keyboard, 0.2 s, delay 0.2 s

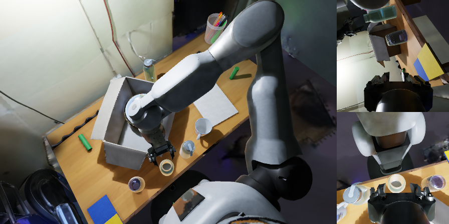R -14 753 92, 18 91 -37, -91 1 -41, 63. L -228 827 -248, -15 16 98, -26 95 -20, 33. Camera 963, 0 92 39, 100 0 0

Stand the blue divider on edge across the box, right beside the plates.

L> d3 f29 s6 i4 q2 l3 x1
